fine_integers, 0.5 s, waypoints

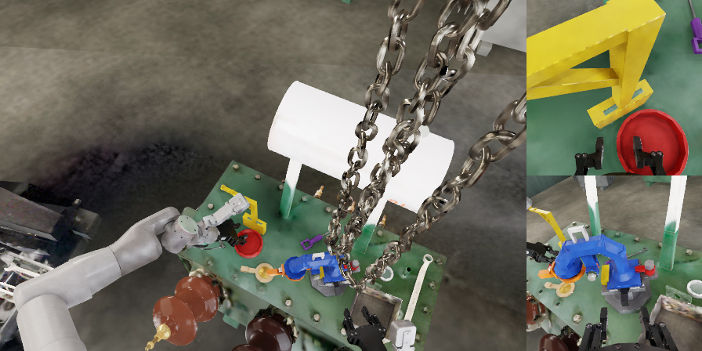R 404 -126 170, 71 58 -41, 55 -81 -19, 39. L 522 258 28, 55 -34 -77, -52 -85 0, 37. Camera 149 0 1107, 47 22 -86, 43 -90 0
40372,-12628,16977,-22424,-5339,-13397,3913,52194,25809,2846,26845,-7532,9776,3684

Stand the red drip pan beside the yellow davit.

40390,-12557,17050,-22421,-5324,-13393,4030,52639,25708,2158,26826,-7598,9802,3784
